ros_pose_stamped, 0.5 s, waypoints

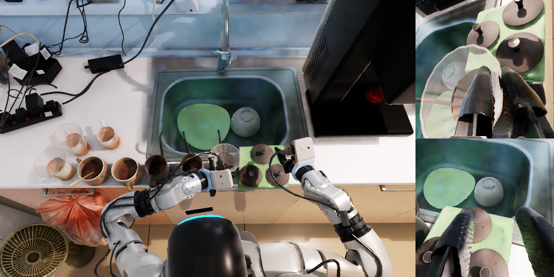R 287 -253 159, 87 11 -48, 12 -99 -1, 39. L 262 -87 110, 33 -81 -49, -88 -7 -47, 8. Camera 11 -5 862, 44 -4 -90, -14 -99 -3
right_pose: {position: {x: 0.2873, y: -0.2526, z: 0.1590}, orientation: {x: -0.858, y: -0.047, z: -0.510, w: 0.036}}
right_gripper: {position: 0.0389}
left_pose: {position: {x: 0.2623, y: -0.0868, z: 0.1097}, orientation: {x: 0.550, y: -0.664, z: 0.484, w: 0.152}}
left_gripper: {position: 0.0080}

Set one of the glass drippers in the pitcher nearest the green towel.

right_pose: {position: {x: 0.2872, y: -0.2525, z: 0.1589}, orientation: {x: -0.858, y: -0.047, z: -0.510, w: 0.036}}
right_gripper: {position: 0.0393}
left_pose: {position: {x: 0.2610, y: -0.0875, z: 0.1089}, orientation: {x: 0.548, y: -0.665, z: 0.485, w: 0.151}}
left_gripper: {position: 0.0225}
